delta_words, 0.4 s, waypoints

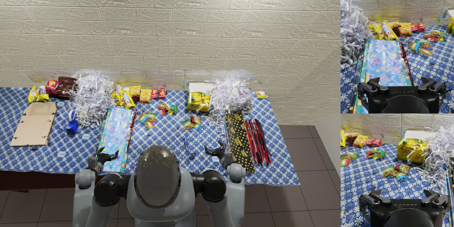R 296 1156 402, -25 58 78, 96 1 29, 102. L -390 1162 367, 17 60 78, 98 -1 -21, 102. Camera 1339, 1 88 48, 100 -1 0

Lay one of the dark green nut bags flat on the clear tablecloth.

R left 14 down 9 away 18 tipnear 2 ccw 9 tipright 2 close 7
